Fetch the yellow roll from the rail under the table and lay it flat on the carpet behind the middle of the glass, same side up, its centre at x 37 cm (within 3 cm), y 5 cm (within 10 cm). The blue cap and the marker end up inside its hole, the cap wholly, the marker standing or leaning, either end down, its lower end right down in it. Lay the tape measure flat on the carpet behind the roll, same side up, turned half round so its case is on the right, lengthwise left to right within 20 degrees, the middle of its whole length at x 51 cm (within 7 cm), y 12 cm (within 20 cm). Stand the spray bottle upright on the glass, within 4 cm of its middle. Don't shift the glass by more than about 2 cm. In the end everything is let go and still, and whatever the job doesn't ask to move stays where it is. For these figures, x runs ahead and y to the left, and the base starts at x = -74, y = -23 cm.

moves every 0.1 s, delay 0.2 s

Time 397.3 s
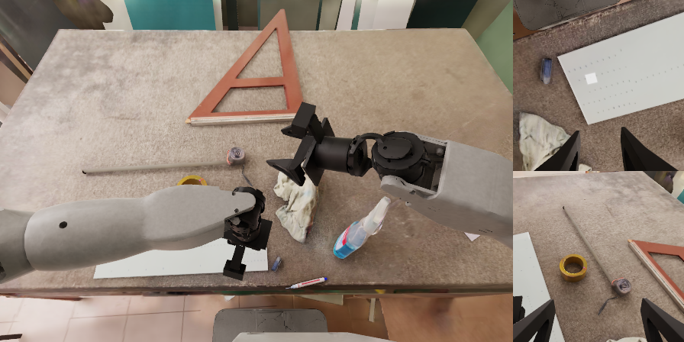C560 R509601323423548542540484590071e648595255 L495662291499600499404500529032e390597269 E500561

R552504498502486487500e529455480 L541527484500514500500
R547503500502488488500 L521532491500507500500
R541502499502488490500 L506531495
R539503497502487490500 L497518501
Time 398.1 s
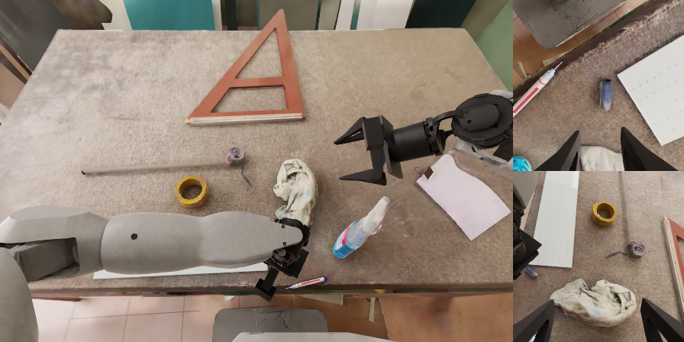C560 R541605317428569512492475597071e665569243 L514675282500600499413500550032e406609273 E500561

R546504495502485488500 L499499502e500503496
R546504496502485489500
R546504495501485489500 L498501498
R547505496501485488500
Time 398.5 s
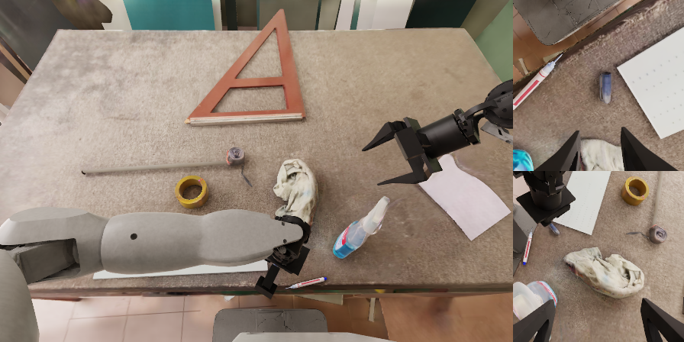C560 R557607315439579498466476591071e668563239 L514674283501600499413501550032e406610273 E500561

R546504495502485488500
R546504494502484488500
R547504494501484488500e503494490
R546504495501485488500
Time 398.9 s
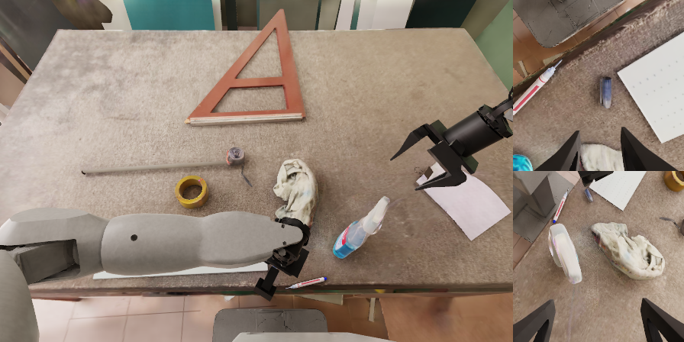C560 R574610312454588487443481580071e669559236 L514675282500600499413500550032e406610273 E500561

R545507493500485489500
R544508490500485489500
R543504493501486489500
R535503494501489491500
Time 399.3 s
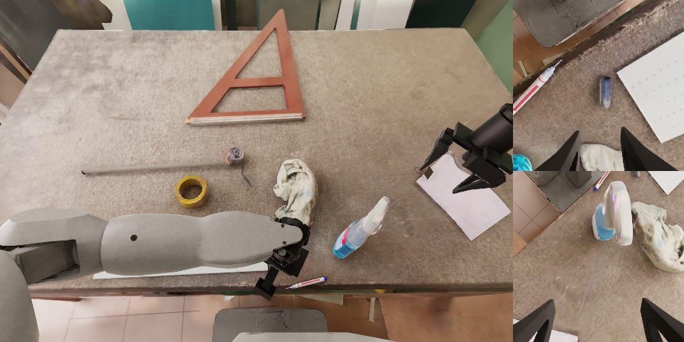C560 R591612310471594480424490564071e670557233 L514675282500600499413500550032e406610273 E500561

R527503496500492493500
R515501498500496496500
R507500499
R503499499
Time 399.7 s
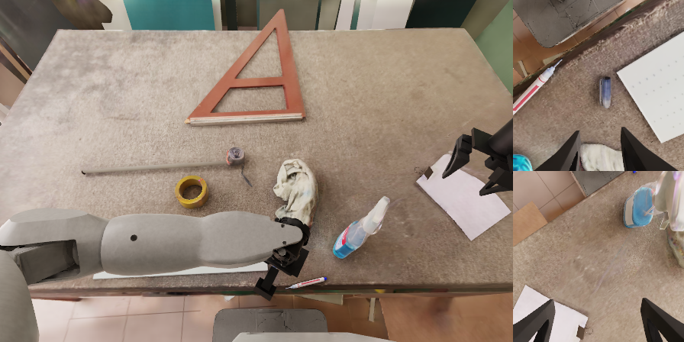C560 R603613308485596479415498552071e671555230 L514675282500600499413500550032e406610272 E500561

R503499499
R503499499
R502499499
hold
hold
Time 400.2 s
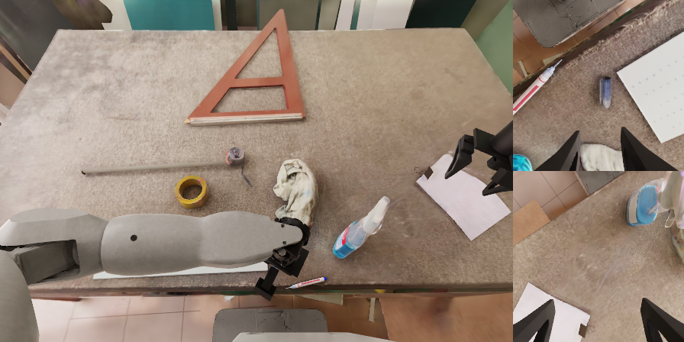C560 R604613308485597479415499552071e671555229 L514675282500600499413500550032e406610272 E500561

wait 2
L499512504
L498524507
L497537509
L498543505
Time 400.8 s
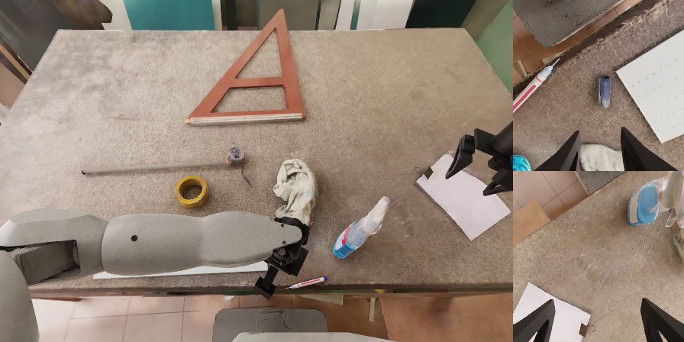C560 R604613308486597479415499552071e671555229 L514677284500600500413500550032e406611272 E500561

L499536501e507515486
L502525498e507514487
L503516496
L503512497
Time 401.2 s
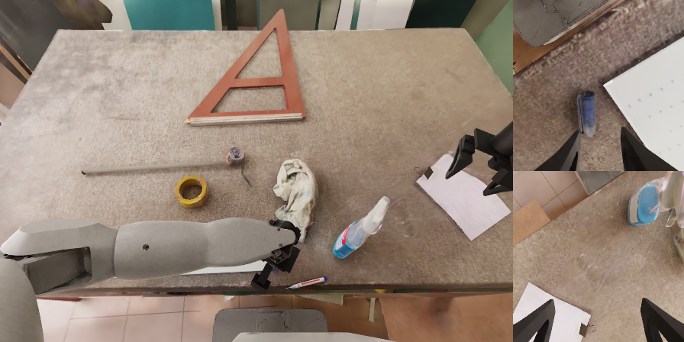C560 R604613308486597479415499552071e671555229 L511692287499600500413499549032e408614268 E500561

L502506500501501500467
L502501500501501500467
L503499500500501500481
L503499500500500499487
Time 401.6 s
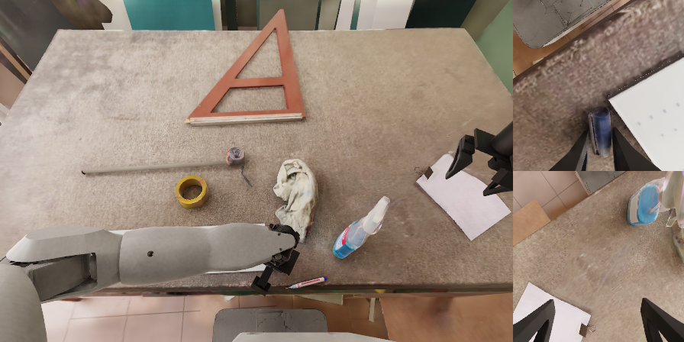C560 R604613308486597479415499552071e671555229 L512696286499600500413499550016e408617266 E500561

L502499500500500499487
L501499500500500500487
hold
L501498500
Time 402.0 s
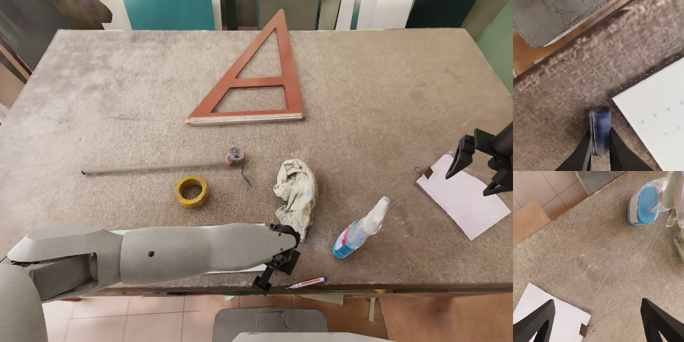C560 R604613308486597479415499552071e671555229 L512696286500600500413500550013e409617266 E500561

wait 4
L500484500
L500470500
L495454505500497499490
L487446516501494499490
L469457528501487500490
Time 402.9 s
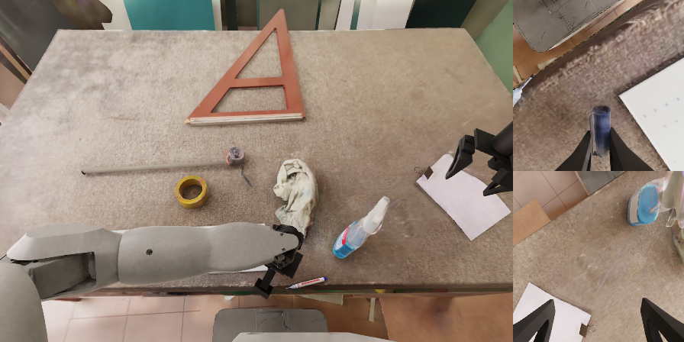C560 R604613308486597479415499552071e671555229 L513692284499600498414500551013e409616267 E500561

L457470535501482500490
L448484539501480501490
L445490538500479501490
L448492537500479501490
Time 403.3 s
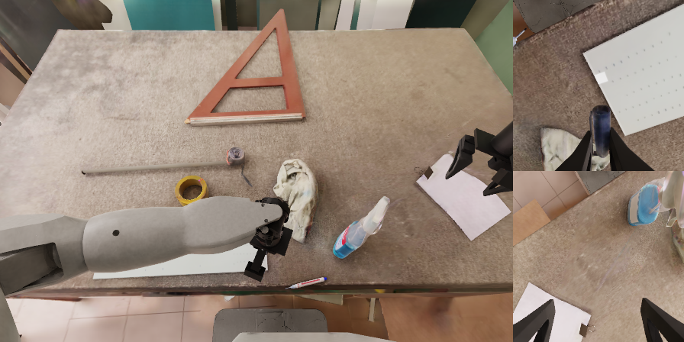C560 R604613308486597479415499552071e671555229 L506675293501600499407501537013e400608269 E500561

L448493538500479501490
L449491539501479501490
L448491539501479501490
L448491538500479500490
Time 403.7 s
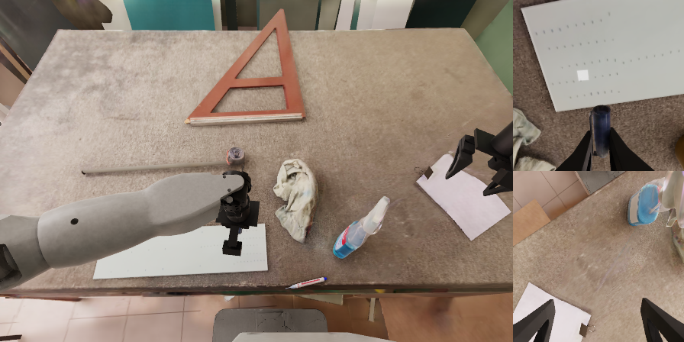C560 R604613308486597479415499552071e671555229 L484671309500600499400500507013e388600264 E500561

L449491539500479500490
L448491539500478501490
L449490539501479501490
L452497537501480500490
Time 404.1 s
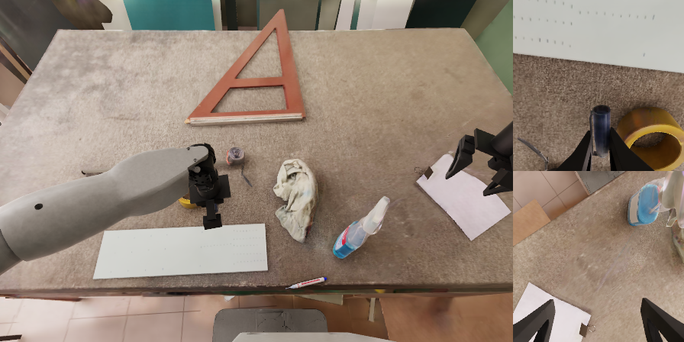C560 R604613308486597479415499552071e671555229 L466669323500600498402500478013e381593260 E500561

L453503536501480500490
L468517522500487500490
L484525510500494500490
L496518501
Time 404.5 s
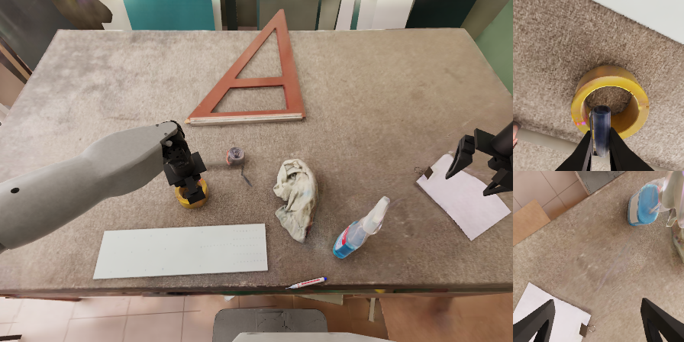C560 R604613308486597479415499552071e671555229 L450668336500600500411500455013e378590259 E500561

L502509497
L503500500
L501498502
L500498502
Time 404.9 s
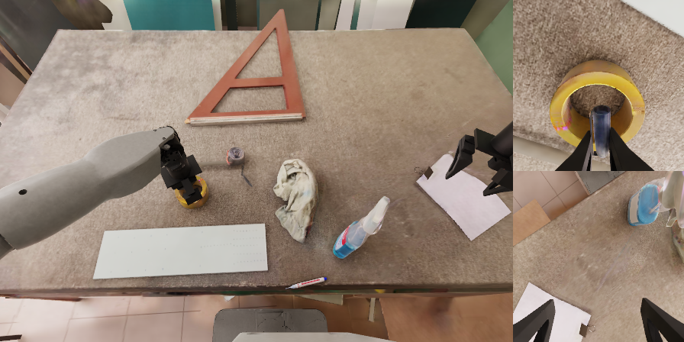C560 R604613308486597479415499552071e671555229 L445675338500600499413499450013e378591259 E500561

hold
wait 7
L497509504
L494518508
L494528507
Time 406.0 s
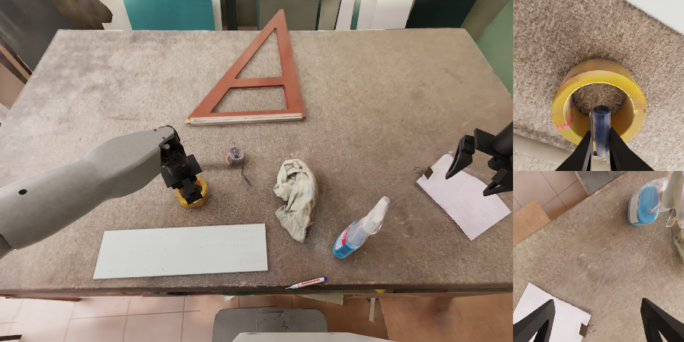C560 R604613308486597479415499552071e671555229 L445675339500600499413500450013e379592259 E500561

L496532503
L499532497
L501529495
L501522496
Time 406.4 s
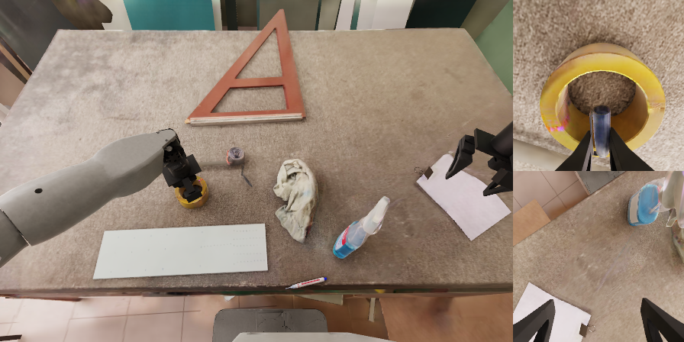C560 R604613308486597479415499552071e671555229 L443684343500600501414501450013e381595260 E500561

L500518497
L500511497499500500514
L500505497499500500512
L500501497499500500511
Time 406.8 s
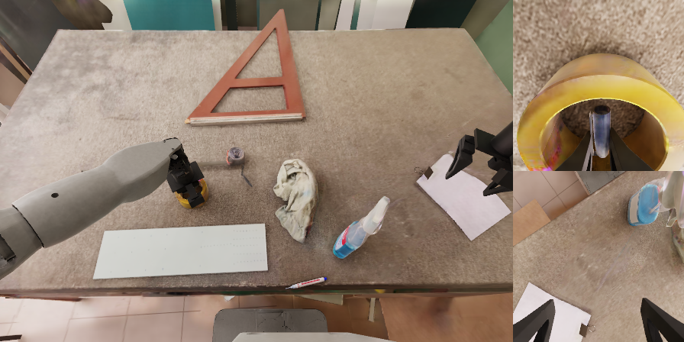C560 R604613308486597479415499552071e671555229 L444691343500600501413501450013e384598261 E500561

L500501498
L500501498
hold
L500500498
